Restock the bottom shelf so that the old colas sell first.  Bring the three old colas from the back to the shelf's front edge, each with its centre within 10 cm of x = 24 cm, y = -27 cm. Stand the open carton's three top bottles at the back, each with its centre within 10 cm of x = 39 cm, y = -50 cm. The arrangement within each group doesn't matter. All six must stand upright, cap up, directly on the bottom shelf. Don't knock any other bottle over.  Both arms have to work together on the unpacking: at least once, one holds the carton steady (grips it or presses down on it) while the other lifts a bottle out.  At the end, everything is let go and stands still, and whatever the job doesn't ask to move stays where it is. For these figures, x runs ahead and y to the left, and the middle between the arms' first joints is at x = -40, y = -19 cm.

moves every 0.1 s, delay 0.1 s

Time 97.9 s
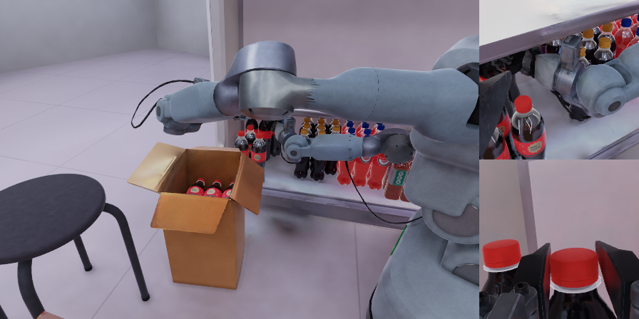C530 R533629575467490594594501533040e640619469 L511588480568526569571500429082e511533363

R502508499499500499508
R502508499
R503508499
R503508499
R503508500
R502507500
R502507500
R502507499
R502508499
R502508499
R502508499
R502507499
R502507499
R502506499
R502506499
R502506500
R502506500
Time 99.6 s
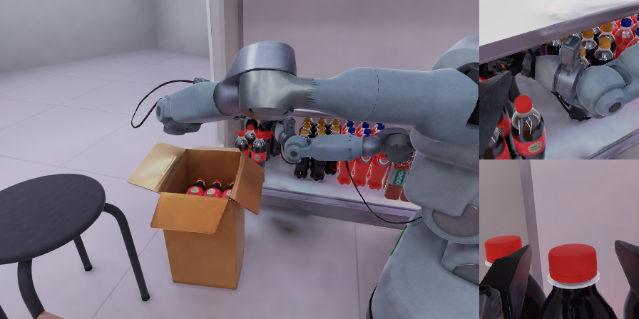C530 R533629575467490594594501534056e640619470 L511588480568526569571500429082e511533363

R502505500
R502505500
R502505499
R501505499
R501505499
R501505500
R502505500
R502505499
R501505499
R501505499
R501505500
R501505500
R501505499
R501504499
R501504499
R503505489e505503496
R507506461500501498500e515509486
R513506427e528516473
R519504400498501498500e536518463
R526498394497501500500e539516460
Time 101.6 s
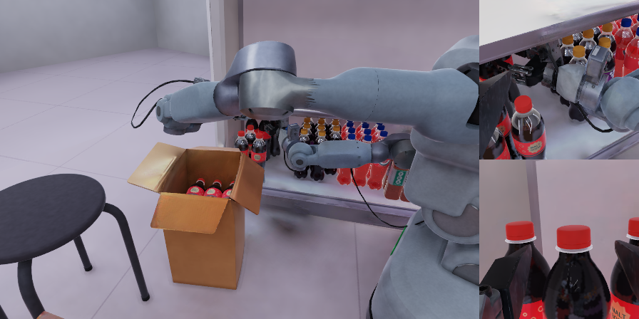C530 R536630562469490594595499531056e646622465 L511588480568526569571500429082e511533363

R527493406496501501500e535511465
R522496438496501501500e525506477
R510499473e512503489
R504502493
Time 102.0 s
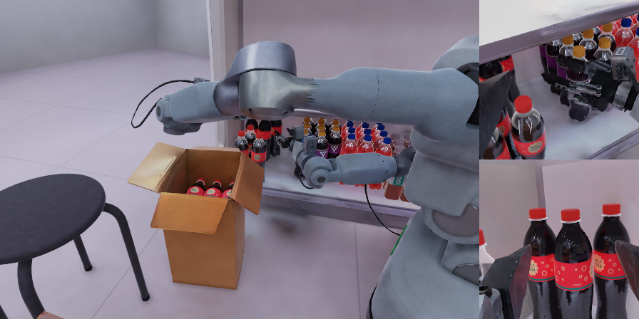C530 R546627526471493596596501529056e658627452 L511588480568526569571500429082e511533363

R502503499
R502504500
R501504500
R501504500
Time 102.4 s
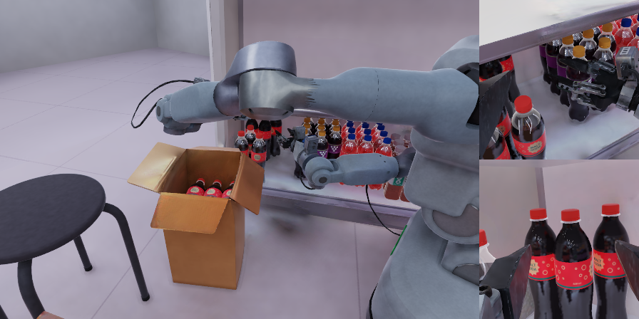C530 R546627525471493596596501529056e658627451 L511588480568526569571500429082e511533363

R502504500
R502504500
R501504500
R501504500
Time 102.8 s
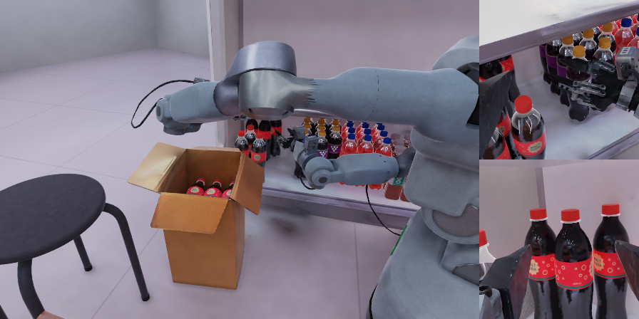C530 R546627525471493596596501529056e658627451 L511588480568526569571500429082e511533363

R502504500
R502504500
R501504500
R501504500
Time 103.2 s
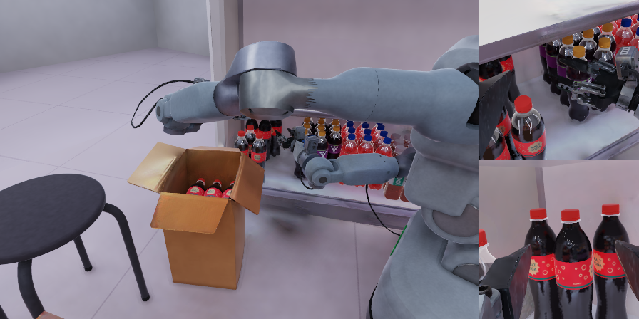C530 R546627525471493596596501529056e658627451 L511588480568526569571500429082e511533363

R502504500
R502504500
R501504500
R501504500
R502504500
R502504500
R501504500
R501504500
R502504500
R502504500
R501504500
R501504500
R502504500
R502504500
R501504500
R501504500
R502504500
R502504500
R501504500
R501504500
R502504500
R502504500
done
